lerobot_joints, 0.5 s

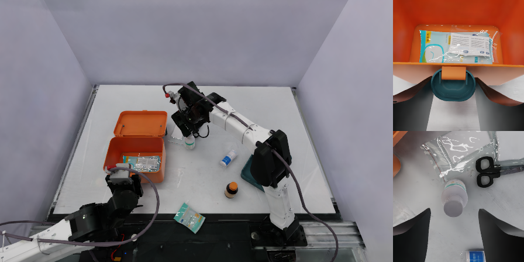R joints 39 123 115 -51 -4 -5, 393 20 130, 36 36 -86, 71 -71 0, 56. L joints -62 21 15 -31 -57 -34, 186 232 107, 94 0 -33, 1 -100 2, 49. Camera -96 9 839, 56 -2 -83, -2 -100 2
{"right_j1.pos": 39.4, "right_j2.pos": 123.5, "right_j3.pos": 114.9, "right_j4.pos": -50.9, "right_j5.pos": -3.6, "right_j6.pos": -5.0, "right_grip.pos": 65, "left_j1.pos": -62.4, "left_j2.pos": 20.9, "left_j3.pos": 14.6, "left_j4.pos": -31.3, "left_j5.pos": -56.6, "left_j6.pos": -34.3, "left_grip.pos": 57}

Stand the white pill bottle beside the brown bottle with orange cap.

{"right_j1.pos": 39.5, "right_j2.pos": 122.8, "right_j3.pos": 109.0, "right_j4.pos": -45.4, "right_j5.pos": -3.4, "right_j6.pos": -5.0, "right_grip.pos": 65, "left_j1.pos": -62.5, "left_j2.pos": 21.3, "left_j3.pos": 14.6, "left_j4.pos": -32.0, "left_j5.pos": -56.5, "left_j6.pos": -33.5, "left_grip.pos": 6}
